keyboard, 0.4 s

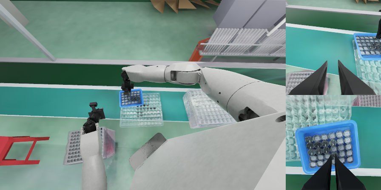R -132 800 411, 0 94 -35, -100 0 0, 8. L -337 757 253, -10 65 76, 99 0 13, 29. Base. Head -38 63. Camera 900, -1 89 45, 100 1 0

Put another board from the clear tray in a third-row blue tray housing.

R> d1 f8 s3 x8
